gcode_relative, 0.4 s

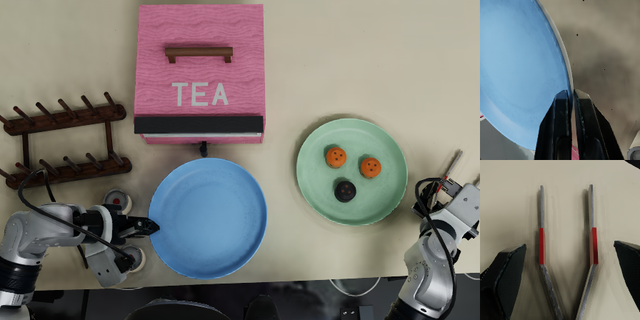R 294 -408 34, 65 -50 -57, -61 -79 -1, 69. L 215 92 74, 12 -63 -76, -18 74 -64, 3. Camera 93 -53 930, 27 1 -96, 4 -100 0

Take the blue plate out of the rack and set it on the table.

T1 G91 G1 X0.0 Y0.0 Z0.0 A0.0 B0.0 C0.0 S69.7
T2 G91 G1 X-0.6 Y-1.0 Z-33.9 A3.7 B0.5 C-0.8 S0.0
